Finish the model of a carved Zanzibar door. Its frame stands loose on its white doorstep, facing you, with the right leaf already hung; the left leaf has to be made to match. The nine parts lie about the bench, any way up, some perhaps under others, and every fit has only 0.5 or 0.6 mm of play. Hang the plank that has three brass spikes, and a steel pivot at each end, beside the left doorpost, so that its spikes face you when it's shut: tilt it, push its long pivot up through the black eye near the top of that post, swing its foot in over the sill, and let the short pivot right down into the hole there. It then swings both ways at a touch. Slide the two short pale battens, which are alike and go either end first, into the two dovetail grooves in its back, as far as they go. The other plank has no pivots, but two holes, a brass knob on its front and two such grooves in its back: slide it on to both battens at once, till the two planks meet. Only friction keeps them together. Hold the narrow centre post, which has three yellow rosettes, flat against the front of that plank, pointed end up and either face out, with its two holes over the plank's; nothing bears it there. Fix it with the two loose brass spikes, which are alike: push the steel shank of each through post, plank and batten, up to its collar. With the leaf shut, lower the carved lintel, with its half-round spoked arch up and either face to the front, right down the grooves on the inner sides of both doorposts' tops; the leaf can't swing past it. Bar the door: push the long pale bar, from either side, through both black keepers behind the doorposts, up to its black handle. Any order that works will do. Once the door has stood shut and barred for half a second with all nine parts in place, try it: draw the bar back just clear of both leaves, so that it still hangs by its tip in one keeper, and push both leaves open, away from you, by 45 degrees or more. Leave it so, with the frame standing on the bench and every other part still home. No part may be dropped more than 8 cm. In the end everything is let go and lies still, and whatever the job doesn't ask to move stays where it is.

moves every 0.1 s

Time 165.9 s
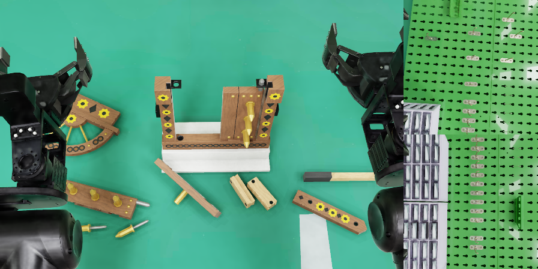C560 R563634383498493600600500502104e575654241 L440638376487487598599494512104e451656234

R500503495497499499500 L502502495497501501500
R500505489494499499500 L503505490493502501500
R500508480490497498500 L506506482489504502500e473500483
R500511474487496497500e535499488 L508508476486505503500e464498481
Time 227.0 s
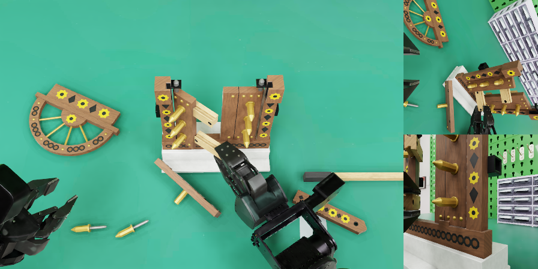C560 R508683350445500584500600500021e584654235 L450663322543557570575521437032e382591219

R499498501
R499500501
R499501501
R499500502e504497506
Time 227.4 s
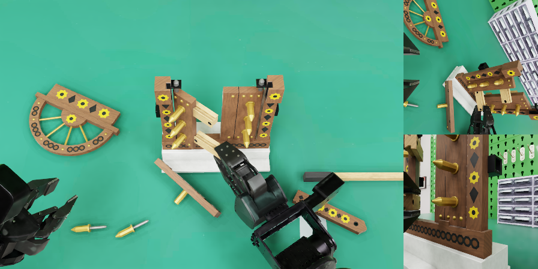C560 R508683351445499584500600500021e585654236 L450663322543557570575521437032e382591219

R498498502e505497507
R497498501
R496497500
R499498501
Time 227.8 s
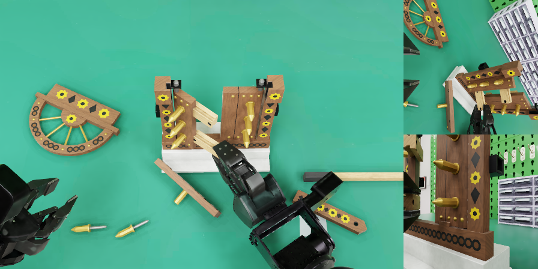C560 R508683351445500584500600500021e586654237 L450663322543557570575521437032e382591219

R499499502
R499499502
R499498501
R499498501e502498503
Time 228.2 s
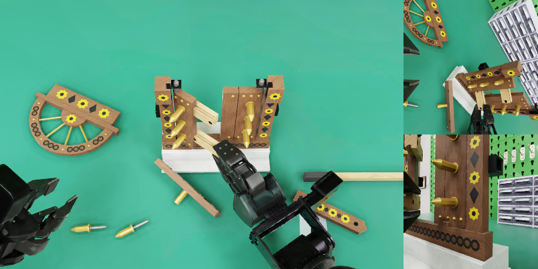C560 R508683351445500584500600500021e585654237 L450663322543557570575521437032e382591219

R499498501e502498503
hold
hold
hold
hold
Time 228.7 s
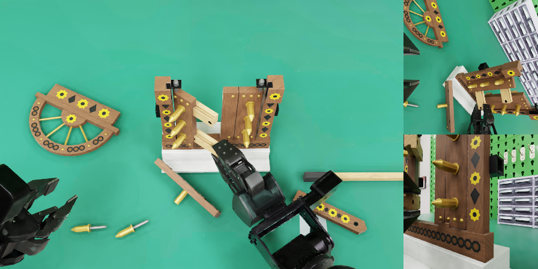C560 R507683351445500584500600501021e586653238 L450663322543557570575521437032e382591219

hold
hold
R499500501
hold
R497500502
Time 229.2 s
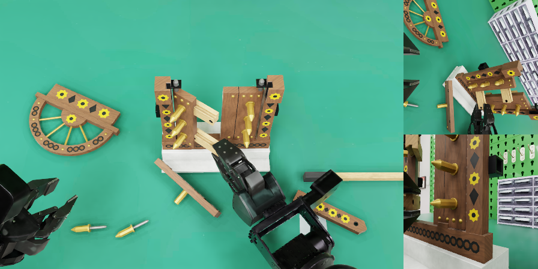C560 R507683352445500584500600501021e586653238 L450663322543557570575521437032e382591219

R495500503
R494499503
R494499503e500497509
R493499504e500496510
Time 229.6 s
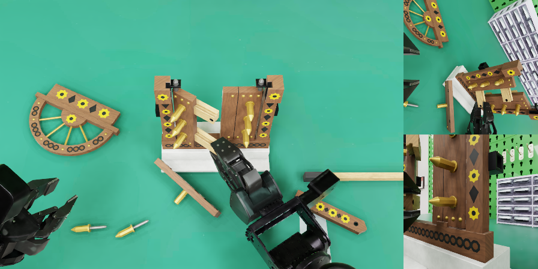C560 R507683353446500584500600500021e585653240 L450663322543557570575521437032e382591219

R491498504500498499490
R491498504
R491498503
R491498502
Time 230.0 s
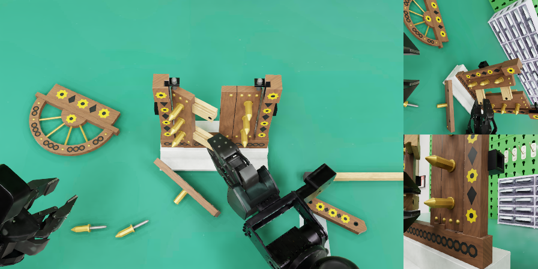C560 R505682354445500584501600500021e585652243 L450663322543557570575521437032e382591219

R492498501
R496500500
R497500499e502498504
R497500499e502498504
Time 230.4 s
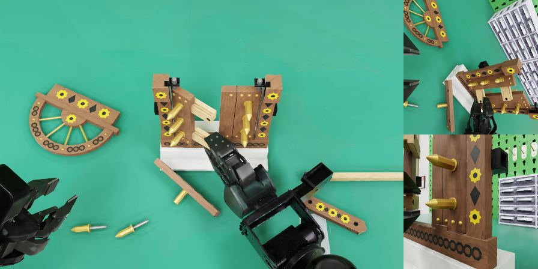C560 R504682355445500584500600500021e584652243 L450663322543557570575521437032e382591219

R497500499
R498500499
R498500499
R498500499
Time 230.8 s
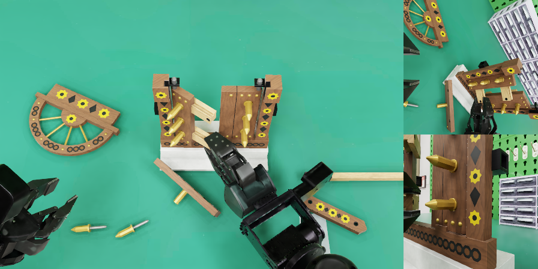C560 R504682355445500583501600500021e584651244 L450663322543557570575521437032e382591219

hold
hold
hold
hold
R500499500501501501490
